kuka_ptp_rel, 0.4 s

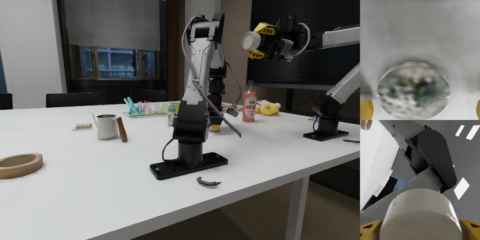R joints 51 52 45 6 -39 -118, 115 -1 347, 0 100 -2, -45 1 89, 59. L joints -46 117 84 -60 0 73, 258 50 23, -3 4 -100, -88 48 5, 84. Camera -404 538 219, 88 -43 -21, -44 -90 0

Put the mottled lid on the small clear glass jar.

R: GRIP(48.3)
L: PTP_REL {A1 0.05, A2 0.86, A3 -1.70, A4 2.63, A5 0.04, A6 0.05}
L: GRIP(84.3)
